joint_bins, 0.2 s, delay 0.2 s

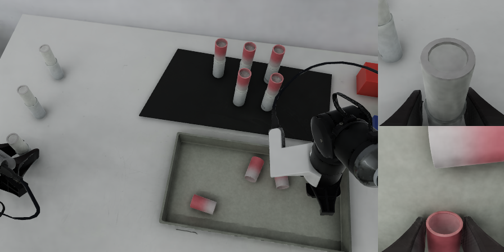R joints 19 116 -75 -8 57 -73, 357 -209 20, 1 -15 -99, 100 10 0, 27. L joints 38 107 -24 69 -58 -16, 325 344 36, 81 -33 -48, -37 -93 1, 30. Camera 91 -12 681, 47 8 -88, 17 -99 0

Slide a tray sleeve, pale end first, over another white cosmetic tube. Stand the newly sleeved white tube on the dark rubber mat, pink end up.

138 107 137 117 123 140 45 125 103 122 149 135 93 31
